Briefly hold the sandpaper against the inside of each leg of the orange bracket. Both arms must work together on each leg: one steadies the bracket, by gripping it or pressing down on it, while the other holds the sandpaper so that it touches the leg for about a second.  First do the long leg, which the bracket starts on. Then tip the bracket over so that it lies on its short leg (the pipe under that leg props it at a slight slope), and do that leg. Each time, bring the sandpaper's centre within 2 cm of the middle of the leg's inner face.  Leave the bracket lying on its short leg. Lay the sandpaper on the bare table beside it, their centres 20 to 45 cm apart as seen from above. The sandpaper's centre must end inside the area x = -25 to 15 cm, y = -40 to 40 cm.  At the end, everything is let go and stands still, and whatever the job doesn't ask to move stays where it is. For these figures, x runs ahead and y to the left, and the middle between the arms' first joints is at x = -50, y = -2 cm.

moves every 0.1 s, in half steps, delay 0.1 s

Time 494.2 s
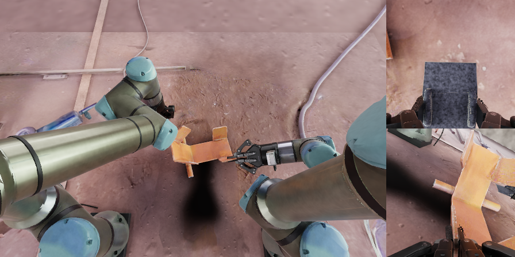C565 R531675302411546502481460590006 L463676344500600500400500499061

L525390487500518500490
L544364476502530500490
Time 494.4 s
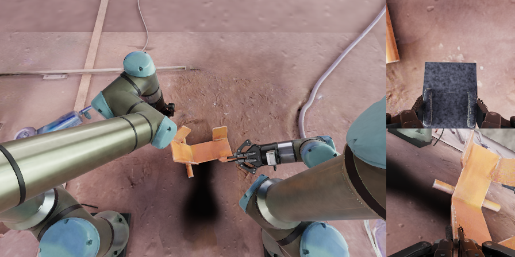C565 R531675302411546502481460590006 L464669343500600500400500503061

L554366468502540498490
L575376454502556498490
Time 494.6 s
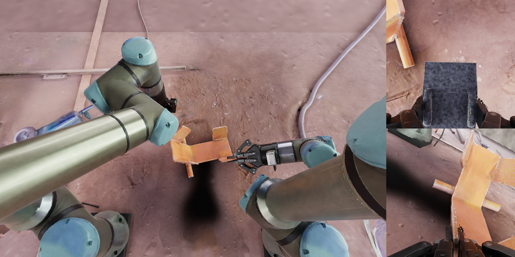C565 R531675302411546502481460590006 L468656341500600500401500512061

L588388449502564498490
L604416440502574498490
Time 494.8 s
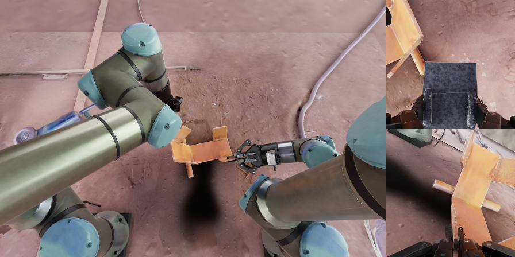C565 R531675302411546502481460590006 L475645337501600501405500530061

L605436438503578496490
L610462433502582498490
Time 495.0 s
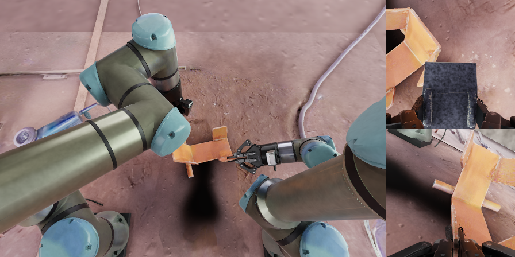C565 R531675302411546502481460590006 L484638332502600501414501551061

L610472433502582498490
L612496434502582498490
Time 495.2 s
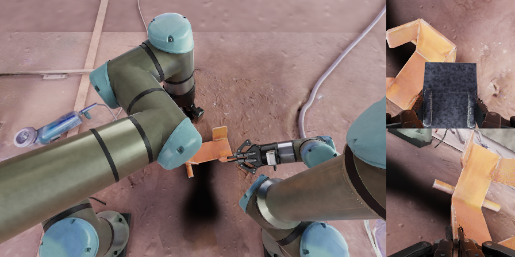C565 R531675302411546502481460590006 L494634326503600502430501572061

L610512433502582498490
L593562444502568498490
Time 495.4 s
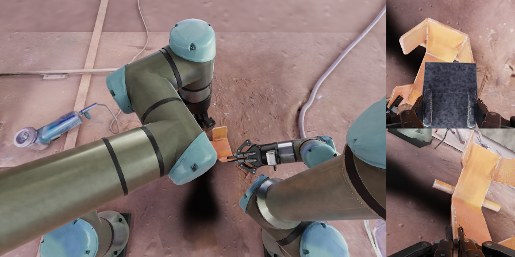C565 R531675302411546502481460590006 L504634320504600502451500587061

L575602454502554498490
L538642475500528500490
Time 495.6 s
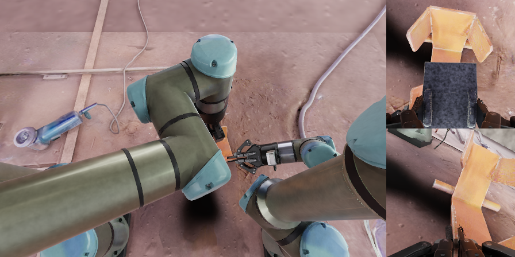C565 R531675302411546502481460590006 L513639315505600502471500596061

L515652489500512500490
L498650498
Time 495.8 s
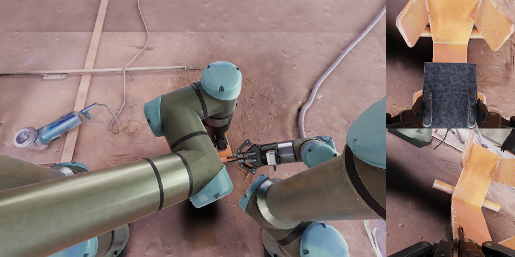C565 R531675302411546502481460590006 L517652313505600502479500598061

L498640500
L498600500
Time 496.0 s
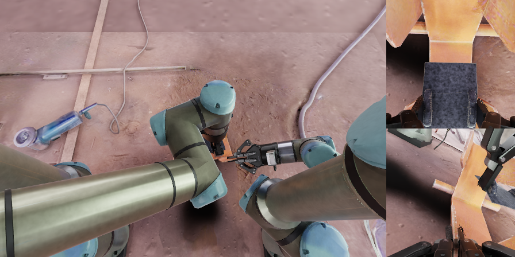C565 R531675302411546502481460590006 L516665313506600502479500598061

L498570500
L498530500
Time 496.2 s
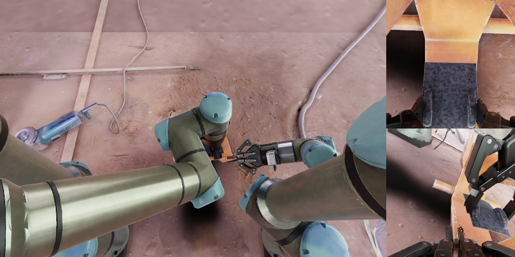C565 R531675302411546502481460590006 L516674313506600502479500598061

L498514500
hold
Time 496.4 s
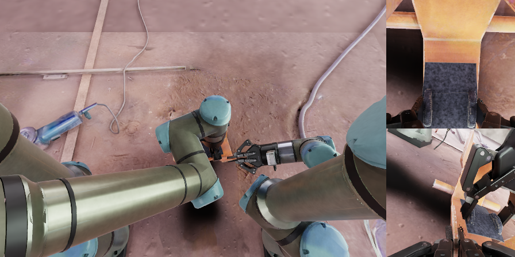C565 R531675302411546502481460590006 L516677313505600501479500598061

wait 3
L498514500
L498528502500500502490
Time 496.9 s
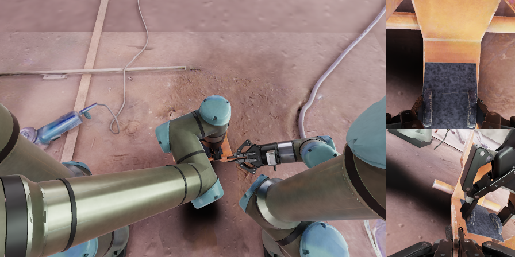C565 R531675302411546502481460590006 L516677313505600501479500598061

L498534502
L498530502497500504490
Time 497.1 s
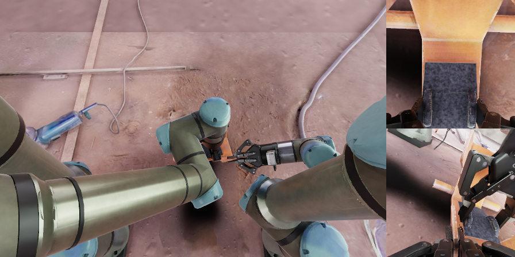C565 R531675302411546502481460590006 L516680313505600501479500598061

L498520502
L498514502
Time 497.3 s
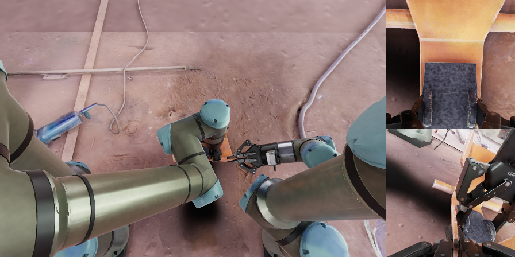C565 R531675302411546502481460590006 L516682313504600501479500598061

L500508500
L500506500
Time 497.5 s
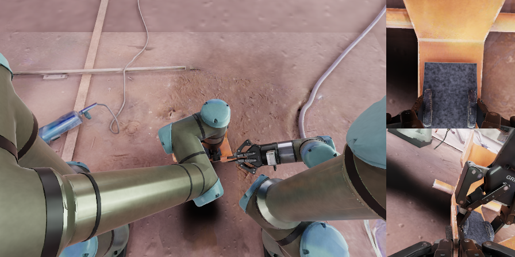C565 R531675302411546502481460590006 L516683313504600500479500598061

L500504500
hold
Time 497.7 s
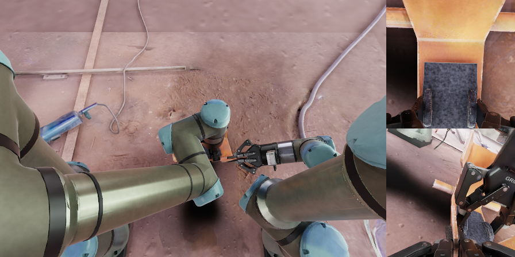C565 R531675302411546502481460590006 L516683313504600500479500598061

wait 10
L498488500
L498476500
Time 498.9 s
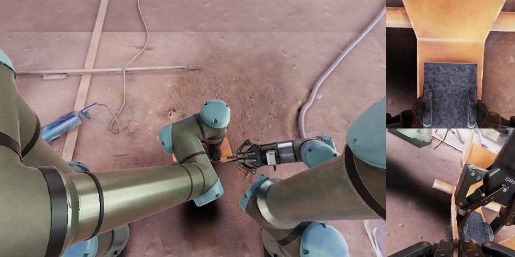C565 R531675302411546502481460590006 L516684313504600500479501598061

L498452500
L500436500
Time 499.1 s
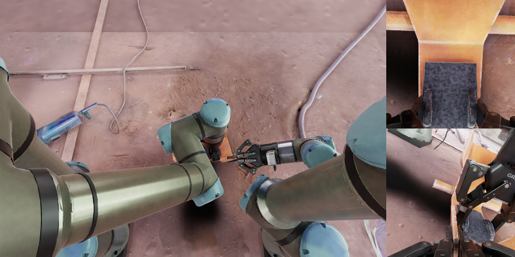C565 R531675302411546502481460590006 L515681313503600500479501598061

L500418500503500496490
L498410500
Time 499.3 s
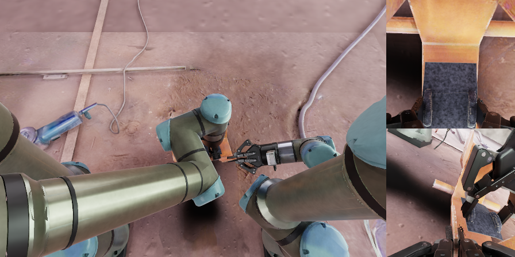C565 R531675302411546502481460590006 L515675313503600500479501598061

R498492500502500492493 L498408500
R496482499503500486493 L500410500
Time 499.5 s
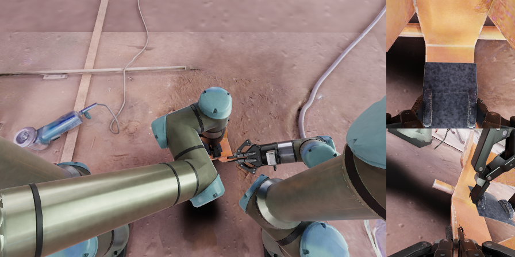C565 R531675302411546502481460590006 L515667313504600501479500598061

R486458497507500469493 L490396498501500496490
R478440495509500457493 L480382496501500494490
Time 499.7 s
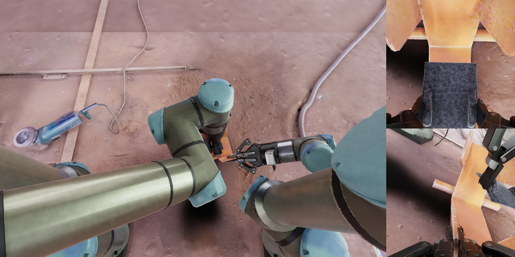C565 R531673302414551502479460589006 L514659313504600501479500598061

R465426491511500445493 L457394491502500492490
R459426489512500443493 L445418489502500490490
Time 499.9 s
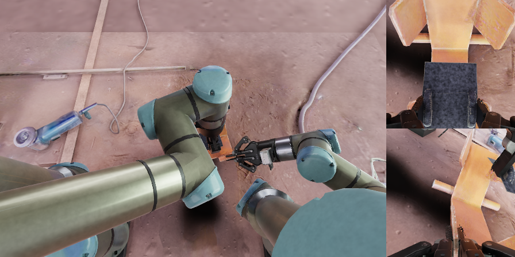C565 R529667302423563504473461588006 L512649312506600501479500598061

R451430488512500443493 L420450483502500488490
R449434489512500443493 L408466479502500488490
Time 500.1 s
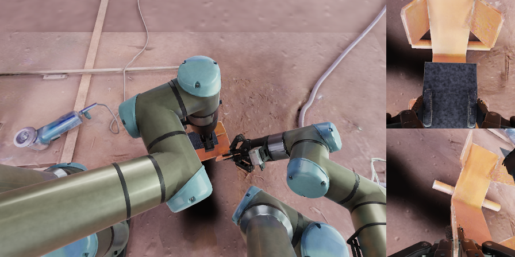C565 R525661300435576507466463586006 L506642311509600502479500598061

R443440488512500443493 L406486478502500488490
R437442487512500441493 L416494480502500490490
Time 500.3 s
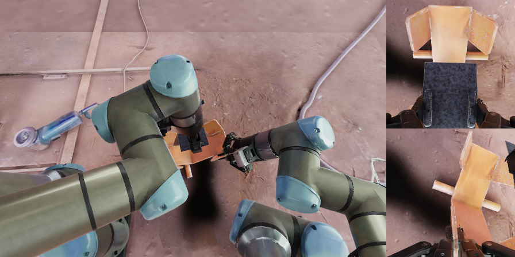C565 R520655299450586510459467585006 L498640309513599503479500598061

R431450488512500441493 L406510480502500488490
R427456487512500441493 L390520477503500486490
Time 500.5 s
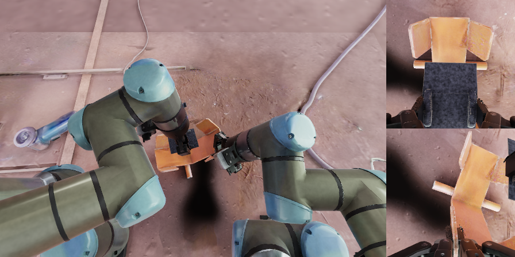C565 R514650298467593513453472584006 L490640308516599503479500598061

R429468487511500445493 L404548480505500487490
R431474486511500449493 L430568485504500489490
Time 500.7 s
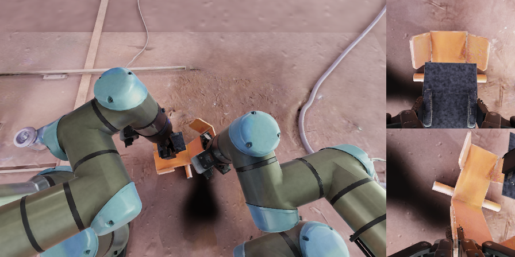C565 R507646297485597516448478583006 L480642306520598504479500598061

R449482491508502463493 L473592494501500494490
R500500500500500500493 L500500500500500500490
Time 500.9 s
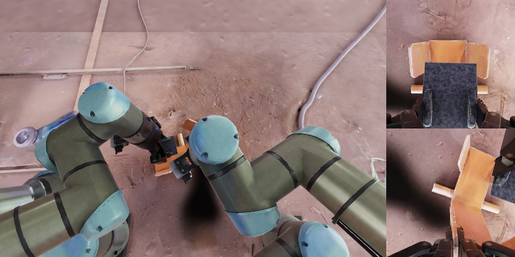C565 R504645296494598518447481582006 L474649304523597505479500598061

R500500500500500500493 L500500500500500500490
R549512508495502522493 L496480501
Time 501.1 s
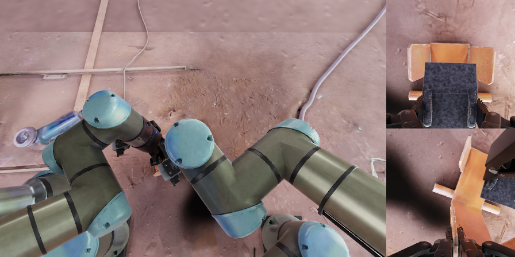C565 R501644295500598519445484582006 L475650304523597505479500598061

R536510505497500514494 L488526498
R565514512496504518493
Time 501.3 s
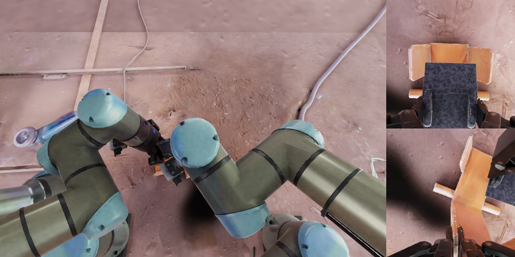C565 R503645295497598518446483582006 L473651304523597505479500598061

R514502503
R510502502
